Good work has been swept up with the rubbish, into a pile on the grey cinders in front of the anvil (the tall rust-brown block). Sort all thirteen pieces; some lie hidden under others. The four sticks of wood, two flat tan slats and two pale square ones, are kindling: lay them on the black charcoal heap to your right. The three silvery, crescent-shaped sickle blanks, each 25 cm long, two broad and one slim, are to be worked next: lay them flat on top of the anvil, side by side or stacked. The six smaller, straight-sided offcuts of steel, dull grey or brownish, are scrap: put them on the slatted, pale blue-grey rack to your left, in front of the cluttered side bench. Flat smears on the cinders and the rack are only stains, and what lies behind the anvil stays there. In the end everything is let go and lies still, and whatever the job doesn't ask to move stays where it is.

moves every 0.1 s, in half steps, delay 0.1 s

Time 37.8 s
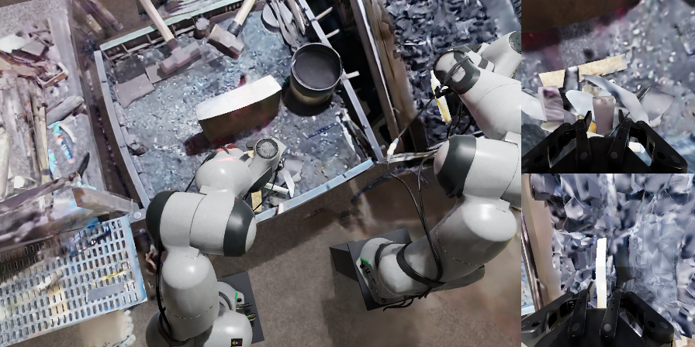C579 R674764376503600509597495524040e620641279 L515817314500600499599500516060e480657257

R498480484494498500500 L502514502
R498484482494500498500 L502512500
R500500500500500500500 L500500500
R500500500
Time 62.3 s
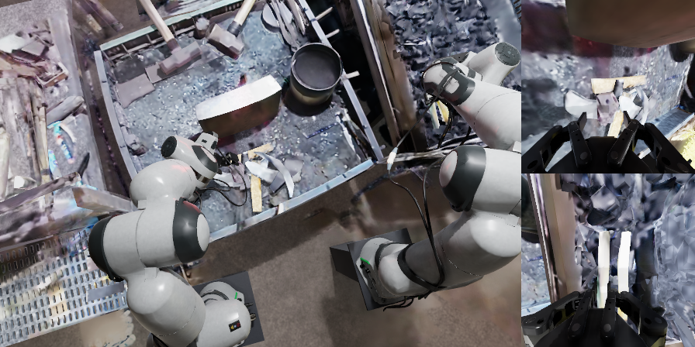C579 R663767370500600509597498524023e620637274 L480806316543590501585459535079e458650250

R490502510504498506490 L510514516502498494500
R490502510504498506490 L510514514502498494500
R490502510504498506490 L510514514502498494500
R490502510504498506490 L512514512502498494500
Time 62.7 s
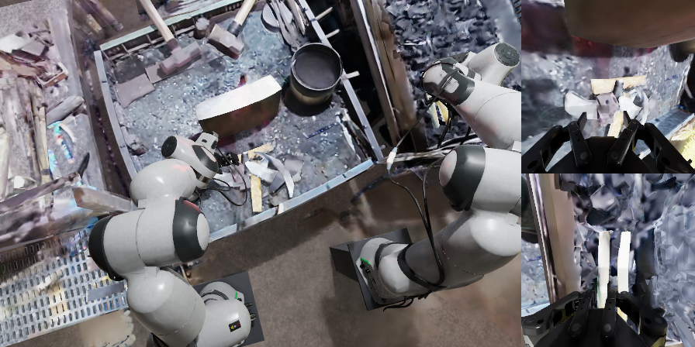C579 R663767370500600509597498524023e620637274 L480806317543590501585459534079e458650251

R492502508504498506490 L510514510502498494500
R494502506 L508510508
R498502504 L504504506
hold
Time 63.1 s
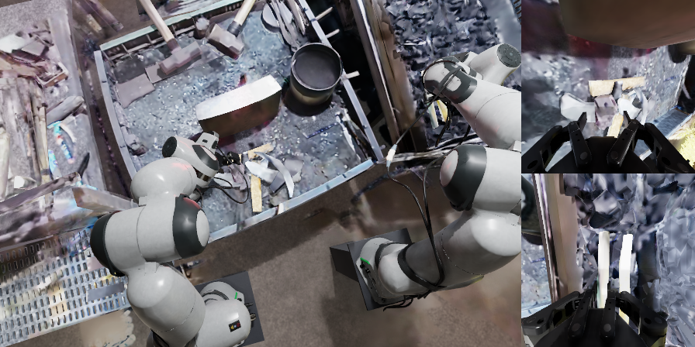C579 R662767371497599511597500525023e620637274 L482808318545589502583457535079e457652252

L498496500
L498494498
L498494496
L500496496
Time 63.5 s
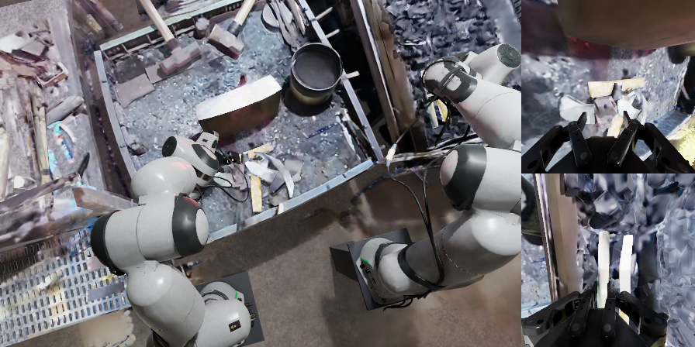C579 R662767371497599511597500525023e620637274 L482808319546589502583456535079e457653252

L500496496
L502496496
L500496496
R500500500500500500518 L504500496
R500500500500500500518 L510504496
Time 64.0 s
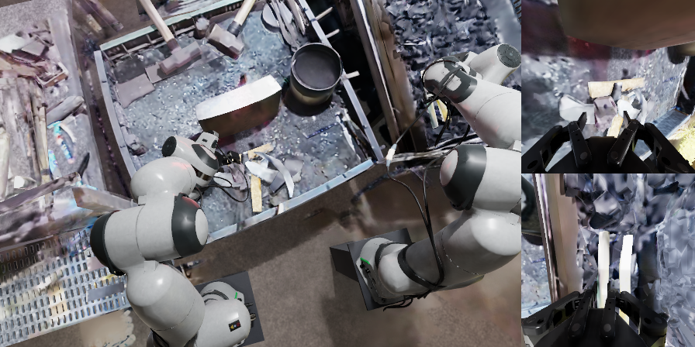C579 R662767371497599511597500525023e620637274 L482808319546589502583456535079e457653252

R500500500500500500518 L514508496
R500496500500500500509 L514512496
R500492498 L510520496
R500490498 L508524496
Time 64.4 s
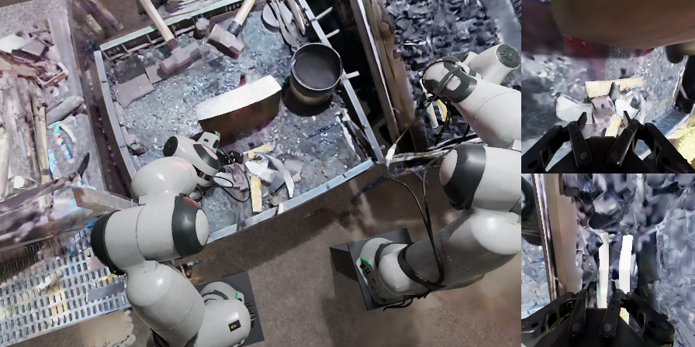C579 R662767371497599511597500525041e620637275 L483808319547588502583456534079e457653253

R498486498 L508528498
R498484496 L508528498
R498480494 L506526500
R498478492 L506524502
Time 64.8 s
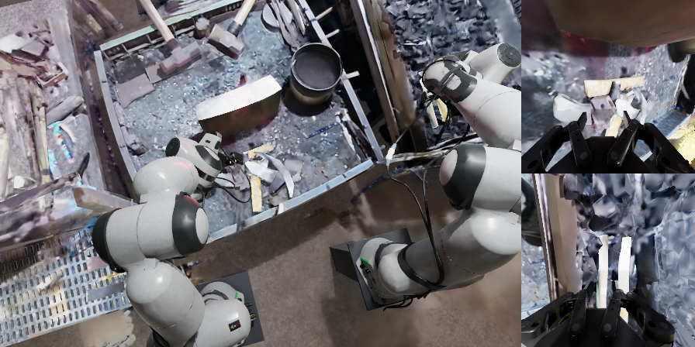C579 R663767372497599512597500525041e620637275 L485810318547588502583456535079e457654253

R498476490 L506524504
R498474488 L506524506
R496472486 L506524508
R496470482 L506526508
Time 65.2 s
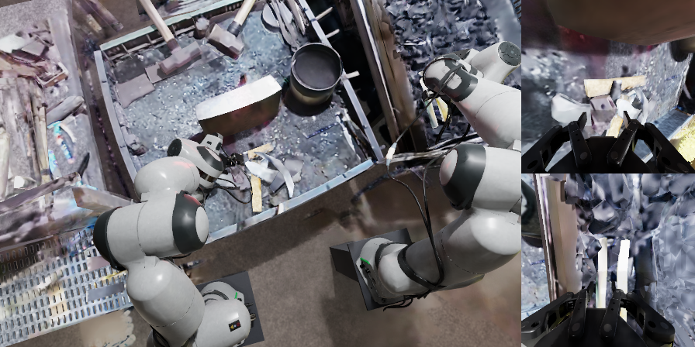C579 R663766374497599513597499525041e620637275 L485812317546589502583456535079e457655254

R496468480 L508526510
R496468478 L508526510
R495466476 L508526510
R495466476494500502500 L508526510
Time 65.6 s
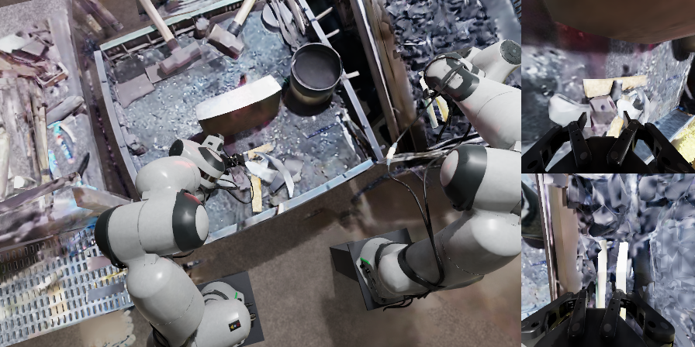C579 R663764374497599514597499525041e620637274 L486813317546589502583456535079e457656255

R495466476494500500500 L508526512
R495466474494500500500 L508526512
R495472474492500500500 L506522512
R495476474492502500500 L504520510
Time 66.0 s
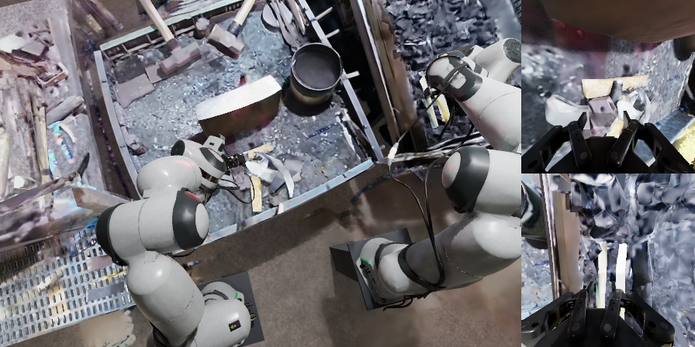C579 R663762374497599514597499526041e621636273 L487815317546589502583456535079e456657256

R495480474492502500500 L502516510
R497482474494502500500 L502514510
R497482474494502500500 L502514510
R497482474494502500500 L502514508
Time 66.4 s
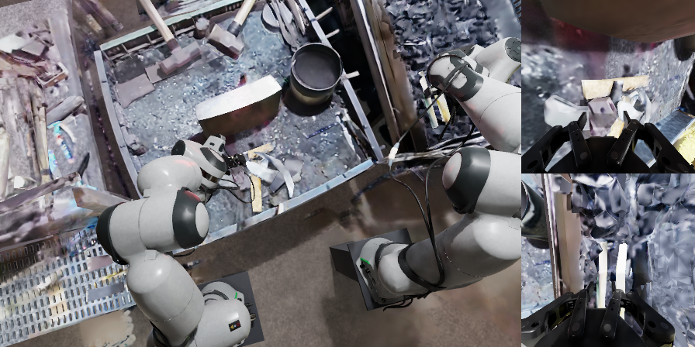C579 R663761374497599514597500526041e621636272 L487815317547589502583456535079e456658257

R496482478 L502514508
R494486484 L502512504
R492494488 L500506502
R494502492 L496502500
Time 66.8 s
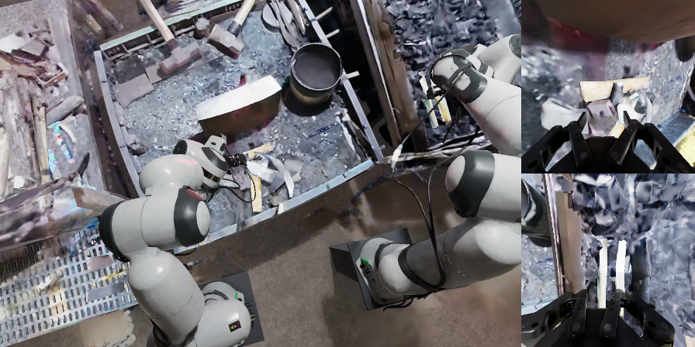C579 R663759372497599512597500525041e621635270 L488817318546589502583456535079e457659258

R496506494 L494498500
R500506498 L494496500
R502504502 L496496498
R504500504 L498496496
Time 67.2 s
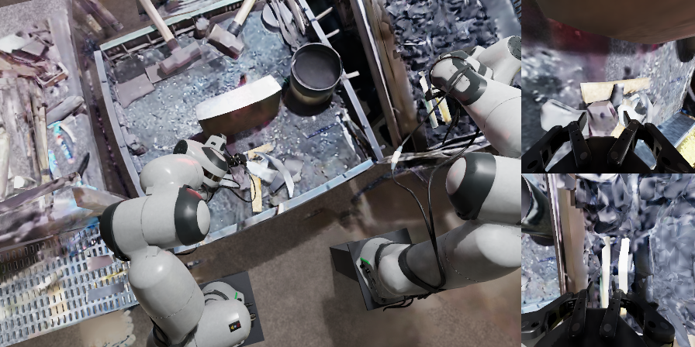C579 R662759371496599511597501525041e621634270 L488818319546589502583456535079e457660258

R504500506 L500496496
R504500506 L500496496
R502500506 L500496496
R502500506 L500496496
R502500504 L500496496
L500496496
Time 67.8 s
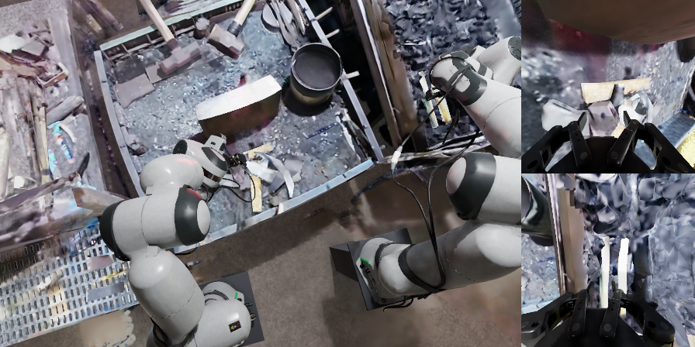C579 R662759371496599511597501525041e621634270 L487818319546589502583456535079e457660258

L500496496
L500496496
L502496496
L502496496
L502496496
L500496496498500500460
L500496496498500500460
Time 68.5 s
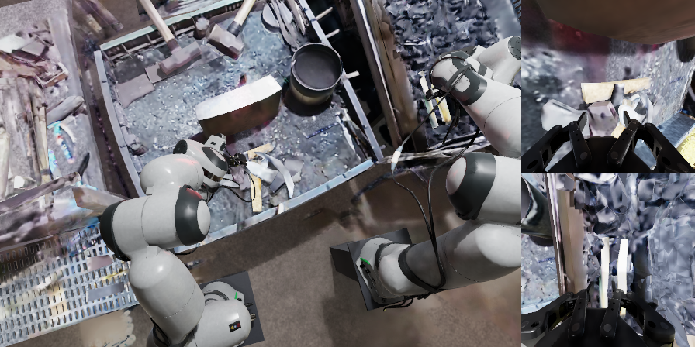C579 R662759371497599512597500525041e621634270 L487818319546589502583456535078e457660258

L500498496498500500460
L504498498498500500460
L506498498500500500460
L506498498500500500460
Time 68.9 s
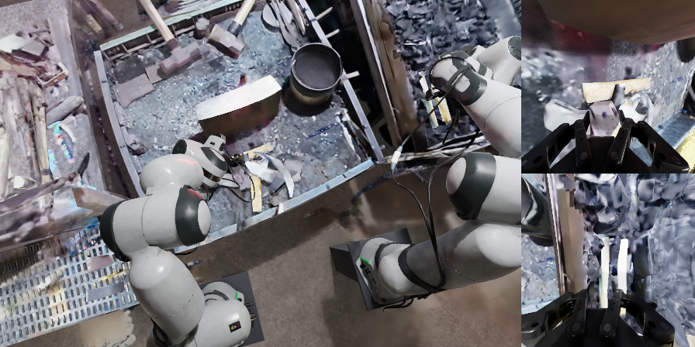C579 R662759371497599512597500525041e621634270 L487817319545589502583457535063e457659258

L506498498
L504498498
L504498498
hold
L502458500
L502418500500498502490
L500380504504500514490
L496354506507500528490
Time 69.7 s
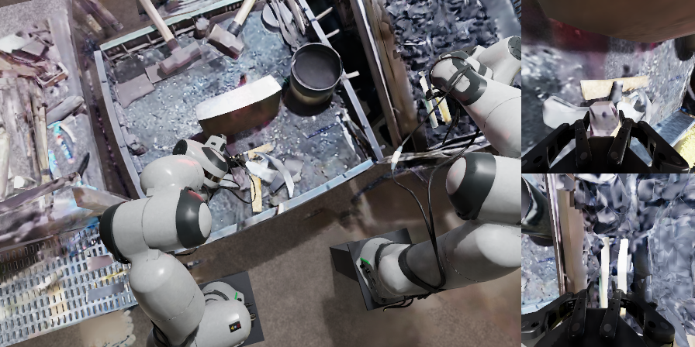C579 R662759371497599512597500525041e621634270 L488814318545589502583457535063e459656255

L494382502507502526490
L490420498504500518490
L486462498502500510490
L476492501500500508490
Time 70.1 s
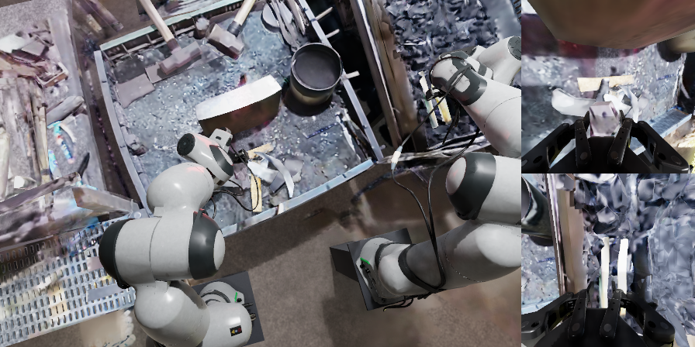C579 R662759371497599511597500525041e621634270 L490797318537593504587463533063e466644246

L474506509
L478506516
L486502520
L494500520
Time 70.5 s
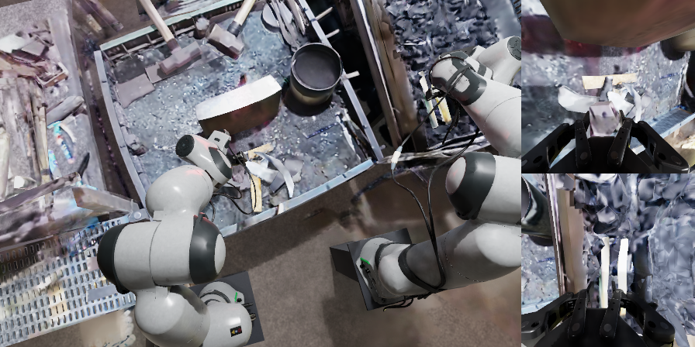C579 R662759371497599511597500525041e621634270 L487797316535594503588466533063e466643244

L500500518
L502502514
L502506508
L500506504
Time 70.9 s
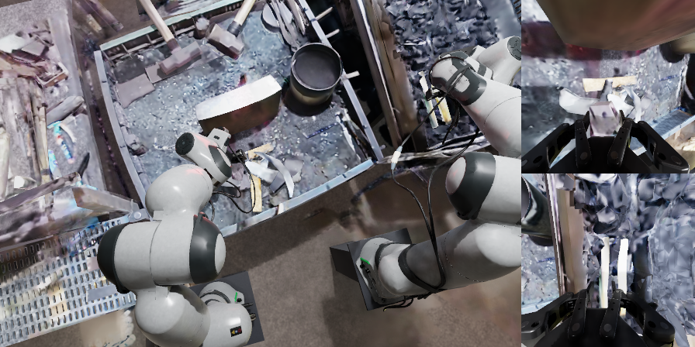C579 R662759371497599511597500525041e621634270 L487797318534594504588466533063e466643244

L498506500
hold
hold
hold
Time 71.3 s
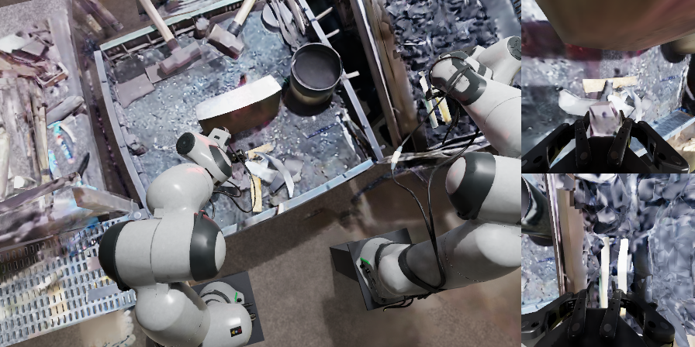C579 R662759371497599511597500525041e621634270 L487798319534594504588466533063e466644245

hold
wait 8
R500476502500500500510 L486478482500494502490
R500452502500500500510 L469460465500488506490
R482420492498500500509 L445428435498478512490
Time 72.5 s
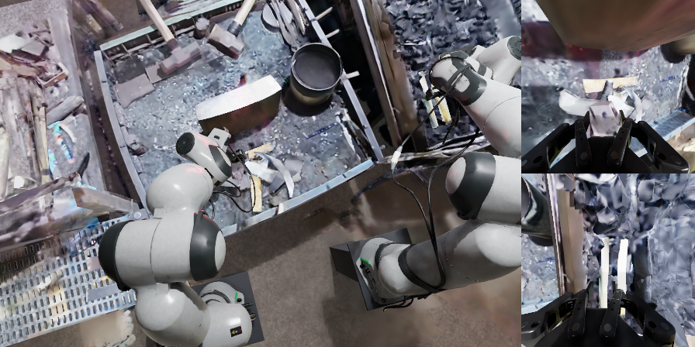C579 R663758372497599512597500525047e621634269 L487797319534594504588467533063e466643244

R462396479 L426400408496470516490
R415412458492494502500 L413378386494466520490
R379440439490490502500 L409364372494464522490
R354482425488488502500 L411360364492462520490
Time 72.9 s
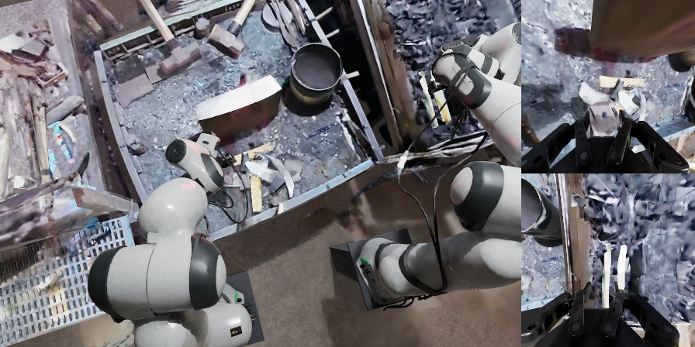C579 R658748372500599510596498527051e621632264 L475787310525597507585475546063e468635231

R344514415486488502500 L417362362492462518490
R346534411486486502500 L417364364492460516490
R352538411486486500500 L415368366492460516490
R358540415490486500500 L409374368490460518490
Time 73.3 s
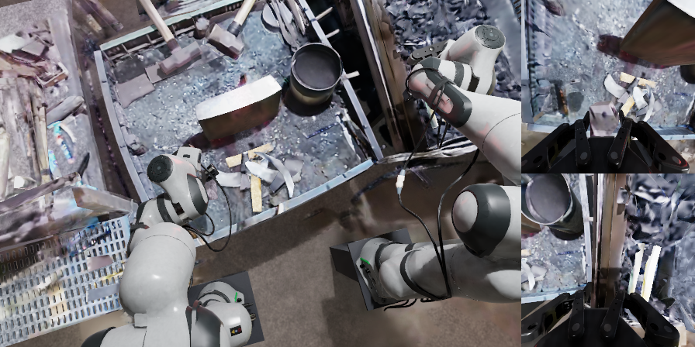C579 R636749364500600504594499534051e618629257 L461768293514599506577486562063e472625203

R360538419494486502500 L403380368490460518490
R362540423500488504500 L397394368490458518490
R366542423502488504500 L395408368492458516490
R368544421504488504500 L391428366496458510490
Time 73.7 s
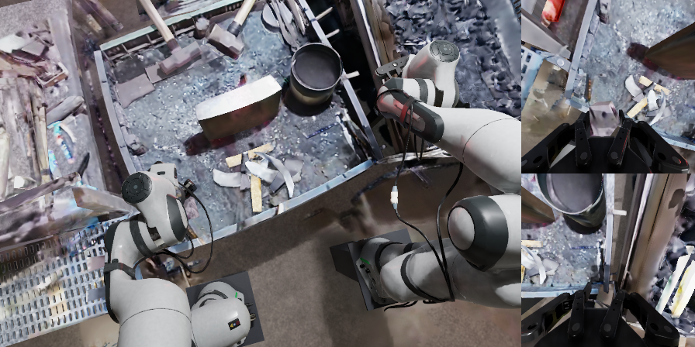C579 R615757356500600500591500541051e615628254 L446752275504600501564497577063e480626178

R368546421504490504500 L387444364498458506490
R370548421504490506500 L385462363502458502490
R370550423504490506500 L385476365502460500490
R372552425504490506500 L383486369504462500490
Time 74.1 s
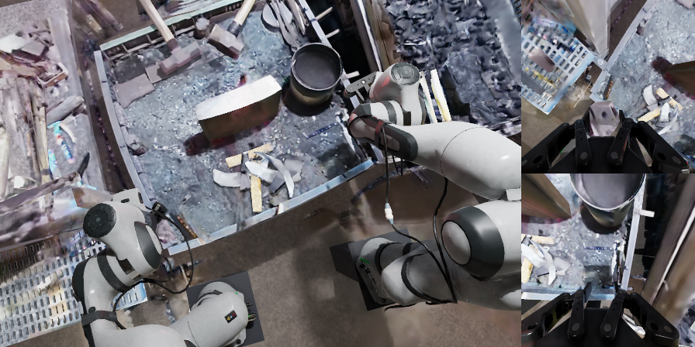C579 R594765347499600502588500548051e612628253 L428745255500600499545501589063e490631164

R370556427502492508500 L383492373502464500490
R370562429502492508500 L371498385502466498490
R370566433502492508500 L362500395502466498490
R373570435500492506500 L344506419496466496490
